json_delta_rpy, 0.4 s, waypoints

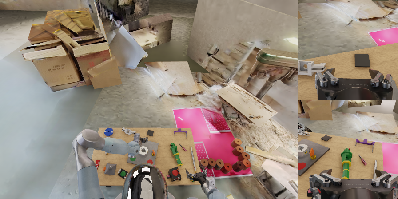R 305 -338 562, 80 19 -57, 24 -97 1, 104. L 604 25 467, 70 -20 -68, -27 -96 1, 83. Camera -59 1 1676, 68 -3 -74, -1 -100 2

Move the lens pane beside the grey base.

{"left": {"position": {"x": 61.8, "y": -68.3, "z": -77.7}, "rotation": {"roll": 0.7, "pitch": 1.7, "yaw": 0.6}, "grip": 0.79}}
